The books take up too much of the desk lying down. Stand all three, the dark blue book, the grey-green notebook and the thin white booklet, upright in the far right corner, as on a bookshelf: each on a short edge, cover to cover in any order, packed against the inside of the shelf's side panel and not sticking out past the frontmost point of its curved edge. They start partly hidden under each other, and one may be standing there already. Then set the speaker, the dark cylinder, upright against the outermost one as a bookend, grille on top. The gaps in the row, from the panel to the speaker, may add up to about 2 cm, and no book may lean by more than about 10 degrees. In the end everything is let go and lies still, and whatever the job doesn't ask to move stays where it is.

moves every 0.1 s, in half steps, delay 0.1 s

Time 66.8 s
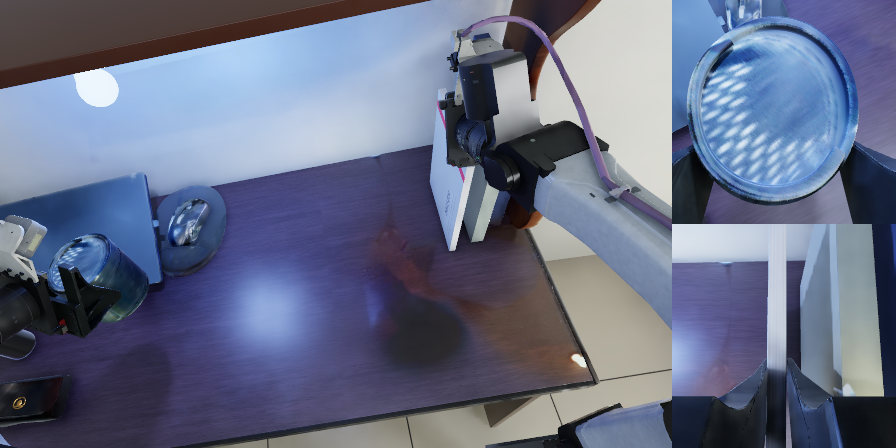C557 R529630368491553584599501510012 L390633315525554580596498471084

R501520502495494503490
R502524499494494501490
R503526497494494501490
R503524497494494501490
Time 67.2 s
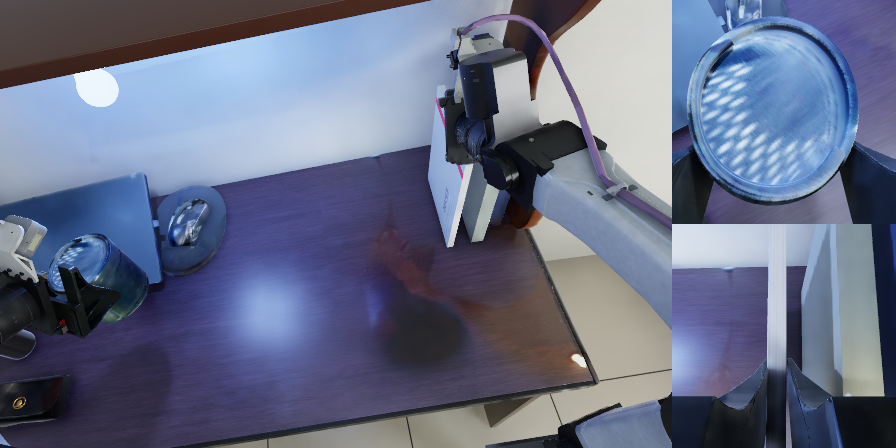C557 R529629369490552585599502511012 L390633315525554580596498471084

R503522495494494501490
R503524495494494501490
R503522495494496501490
R501522494494496499490
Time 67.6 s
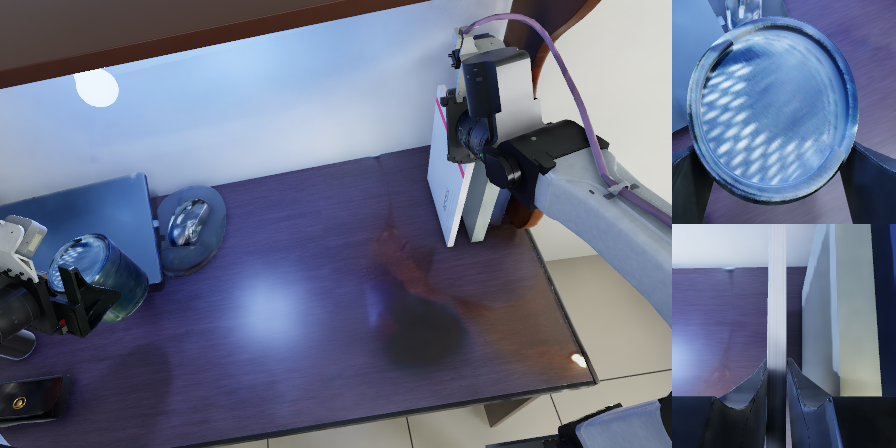C557 R529629369489552585599502512012 L390633315525554580596498471084

R499520494494498499490
R501520494494498499490
R501520494494500499490
R502520492494500499490
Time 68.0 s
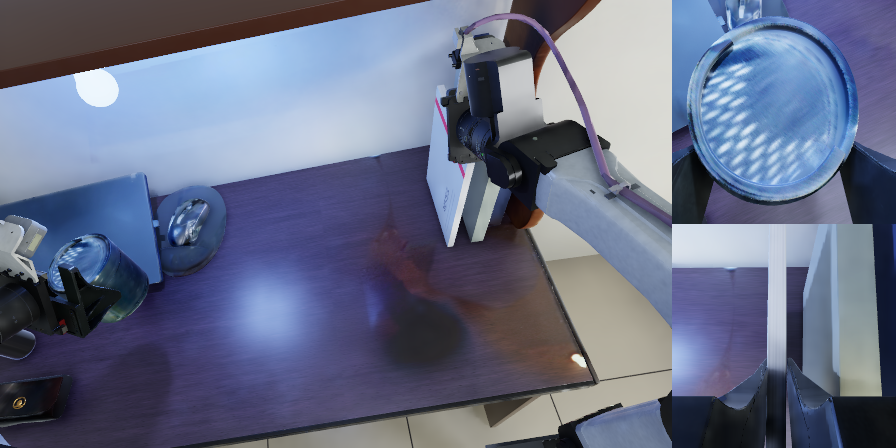C557 R529630369488552584599503513012 L390633315525554580596498471084

R502520492494500499490
R502518492494500499490
R502518492494500499490
R502518492494500499490
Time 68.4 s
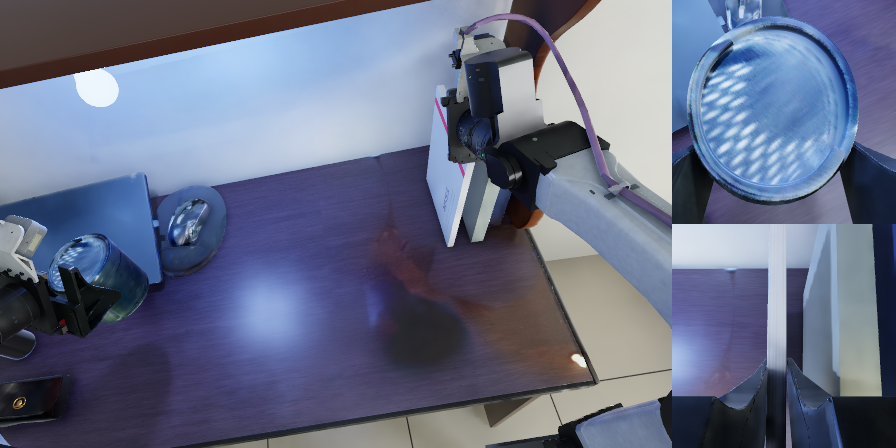C557 R529630369488552585599503513012 L390633315525554580596498471084

R502518492494500499490 L515506508500504500490
R502518492494500499490 L529510515500506500490
R502518492494500499490 L568522535500514500490
R502518492494500499490 L604532547499518498490
R501518494494500499490 L631538556497522497490
R501518494492500498490 L635542557493520494490
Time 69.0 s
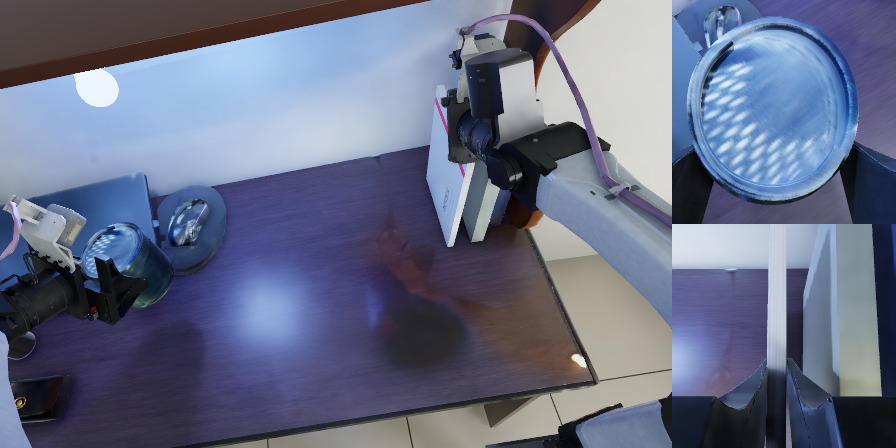C557 R529630369488551585599503513012 L404637324535552578591502458084

R501518494492500498490 L633548556491518494490
R501516494494500499490 L629552555489516495490
R501518494494500499490 L627552555489514495490
R501518494494500499490 L624556558488514497490
